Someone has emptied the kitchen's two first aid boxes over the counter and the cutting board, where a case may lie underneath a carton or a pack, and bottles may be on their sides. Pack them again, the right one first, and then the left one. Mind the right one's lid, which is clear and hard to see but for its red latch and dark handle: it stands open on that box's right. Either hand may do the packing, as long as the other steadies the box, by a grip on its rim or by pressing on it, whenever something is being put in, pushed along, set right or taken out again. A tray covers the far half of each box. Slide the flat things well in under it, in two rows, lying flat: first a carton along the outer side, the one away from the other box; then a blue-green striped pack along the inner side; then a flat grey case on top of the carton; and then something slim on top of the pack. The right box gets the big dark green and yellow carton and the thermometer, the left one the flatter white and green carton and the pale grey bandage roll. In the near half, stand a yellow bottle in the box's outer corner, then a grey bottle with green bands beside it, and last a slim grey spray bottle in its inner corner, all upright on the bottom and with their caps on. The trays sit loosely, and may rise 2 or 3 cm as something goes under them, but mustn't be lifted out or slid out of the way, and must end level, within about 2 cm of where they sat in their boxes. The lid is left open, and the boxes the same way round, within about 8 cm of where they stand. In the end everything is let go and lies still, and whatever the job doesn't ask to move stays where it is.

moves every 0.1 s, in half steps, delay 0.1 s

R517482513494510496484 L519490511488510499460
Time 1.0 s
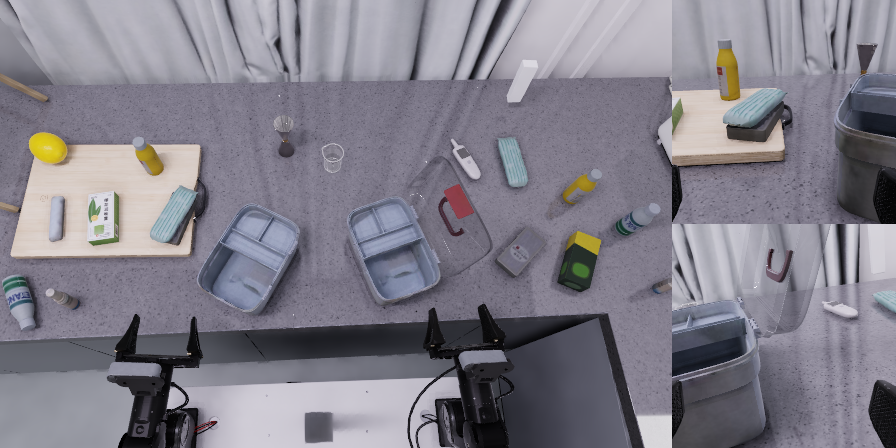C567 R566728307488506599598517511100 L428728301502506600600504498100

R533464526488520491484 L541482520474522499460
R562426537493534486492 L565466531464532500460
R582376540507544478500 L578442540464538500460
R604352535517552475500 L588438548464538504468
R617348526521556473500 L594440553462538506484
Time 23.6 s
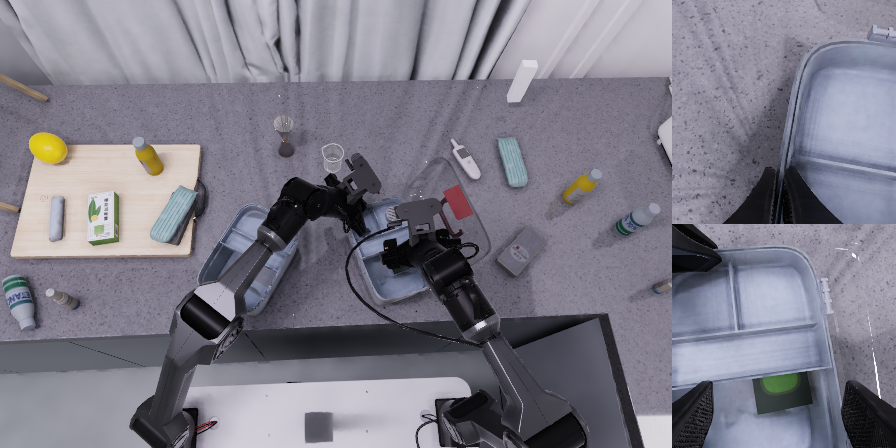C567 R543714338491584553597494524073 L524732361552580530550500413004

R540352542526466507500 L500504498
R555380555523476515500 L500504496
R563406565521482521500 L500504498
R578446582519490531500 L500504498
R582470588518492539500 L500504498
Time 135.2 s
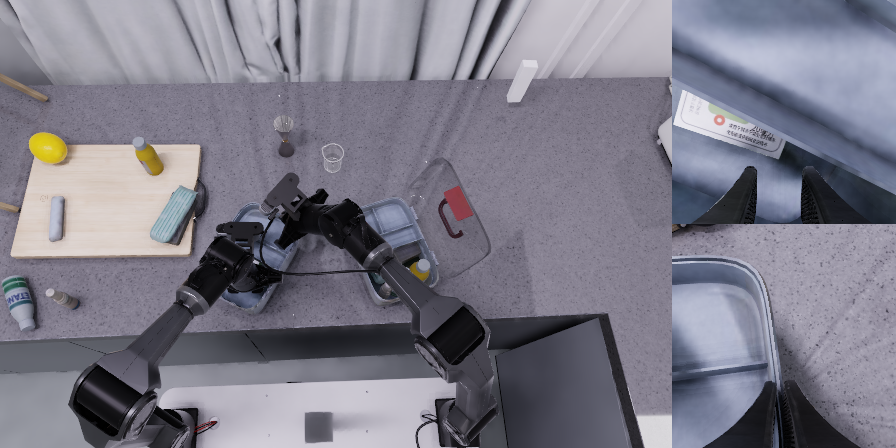C567 R479732355450579535557500582003 L465745322502600507600498499023

R502506498 L479506511500498504500
R502506498 L473498513502494502500
R502506498 L469496515
R502508498 L469496517
R500506498 L475496517502506502500
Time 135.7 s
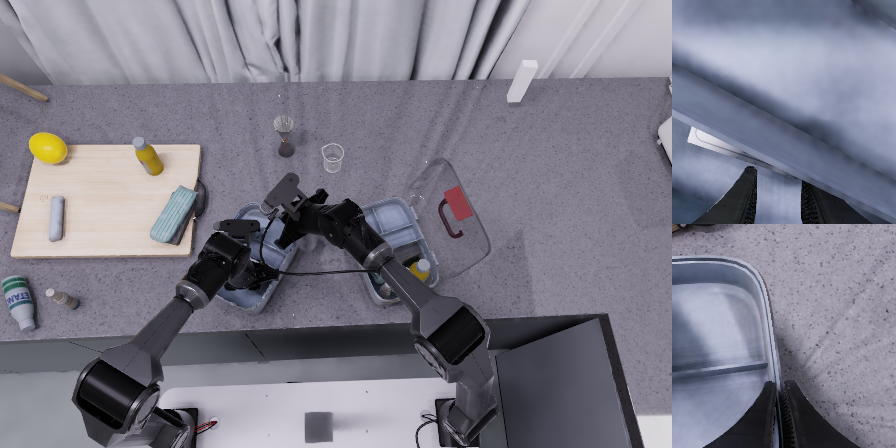C567 R479732355450579535557500582003 L462747324501600506600499502023

R500506498 L481498515502514502500
R502506498 L487498513504520502500
R502506498 L491500512504524502500
R502506498 L492498510504518502500
R500506498 L494498510502510502500
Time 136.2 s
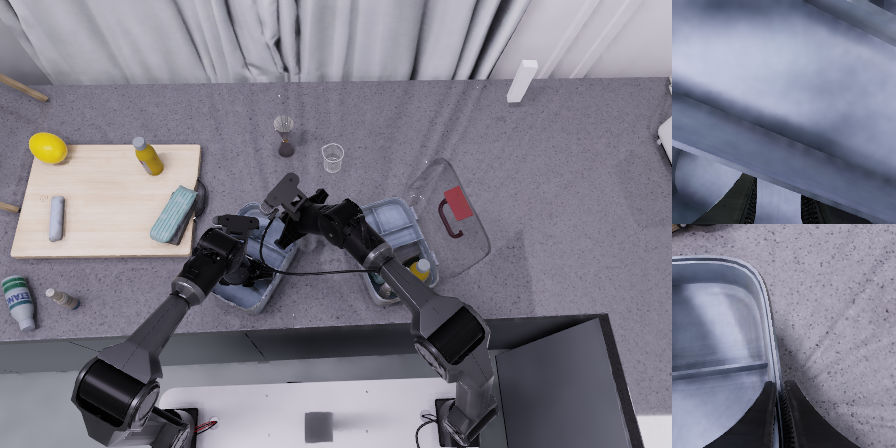C567 R479732355450579535557500582003 L460746326501600506600500490023

R502506498 L494498508
R502506498 L494498508
R502506498 L494498506
R502506498 L494498506
R502506498 L494498504
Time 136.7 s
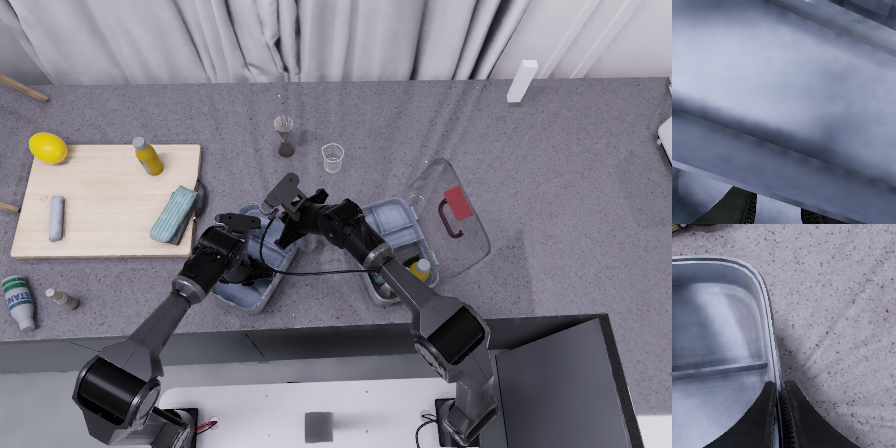C567 R479732355450579535557500582003 L460746327501600506599500487023

R500508498 L496498502
R500506498
R502506498
R502506498
R502508498
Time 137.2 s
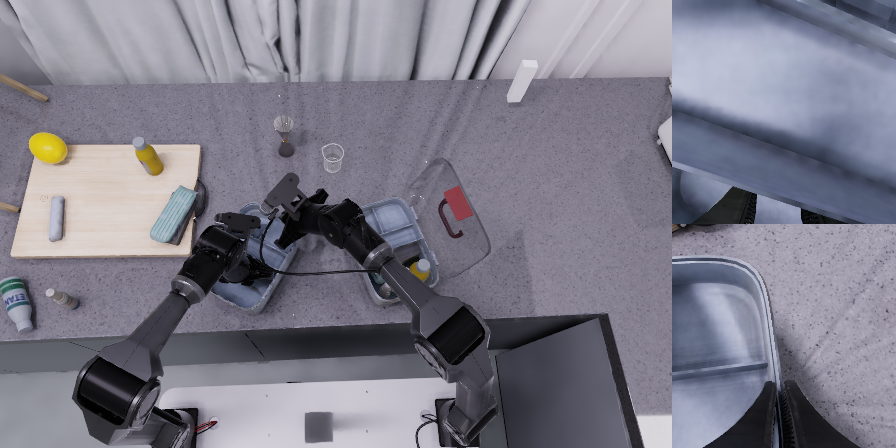C567 R479732355450579535557500582003 L460746327501600507599500487023

R502506498
R502506498
R500506498 L498484504510496494500
R500506498 L496466506520494491500
R502506498 L494452508529494487500
R502506498 L494446508533496488500
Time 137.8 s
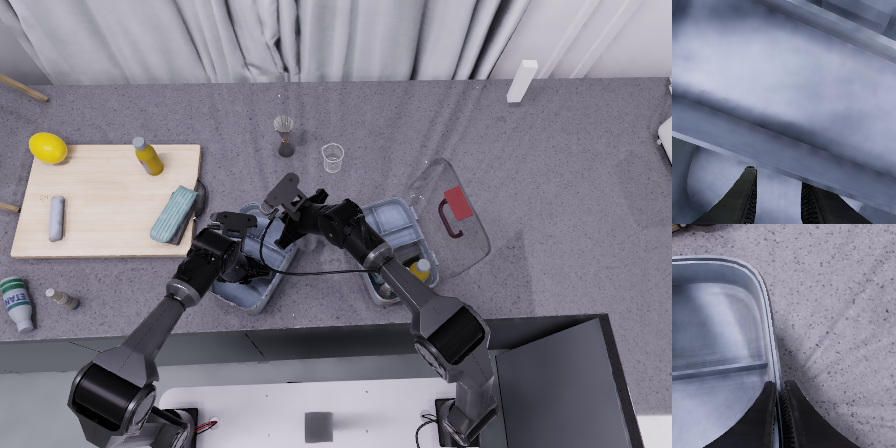C567 R479732355450579535557500582003 L459743327503599512599498489023

R502506498 L496444510535502490500
R500506498 L495442512536506492500
R502506498 L497436514540514496500
R502506498 L499430516544520500500
R502506498 L495416522552530505540
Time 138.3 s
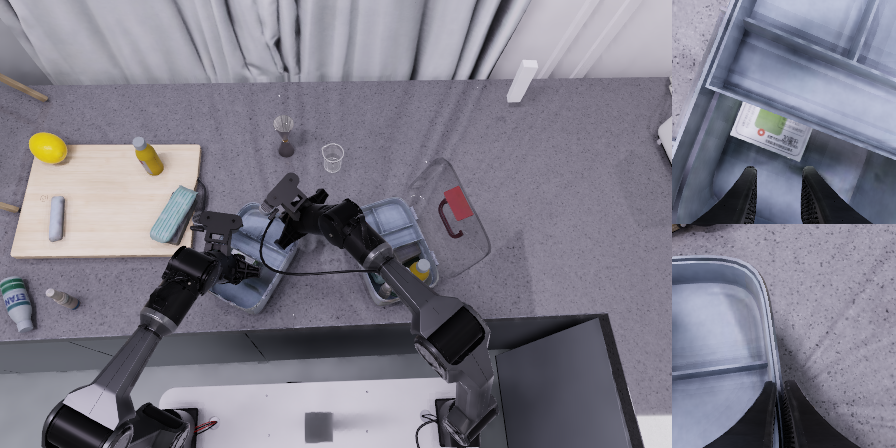C567 R479732355450579535557500582003 L457731329509594534599496486023

R502506498 L489406525558538507540
R502506498 L470422533552540507540
R502506498 L452440538546536508524
R500506498 L436472541534530504511
R500506498 L432492543528524499500
